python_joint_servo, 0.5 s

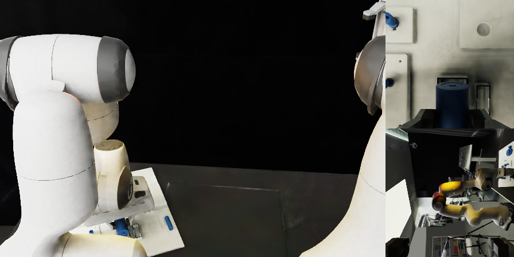R joints 7 6 -44 -95 67 32 17, 401 -310 615, -40 91 -10, 4 -10 -99, 78. L joints 2 12 1 -161 -3 173 28, 364 268 61, 0 0 -100, 38 -93 0, 32. Camera -387 31 880, 84 3 -54, 4 -100 0
right.servo_j([0.125, 0.098, -0.768, -1.660, 1.173, 0.565, 0.304])
right.gripper.move(0.078)
left.servo_j([0.033, 0.213, 0.012, -2.808, -0.050, 3.024, 0.486])
left.gripper.move(0.032)

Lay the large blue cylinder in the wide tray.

left.servo_j([0.034, 0.241, 0.011, -2.797, -0.048, 3.042, 0.485])
left.gripper.move(0.023)
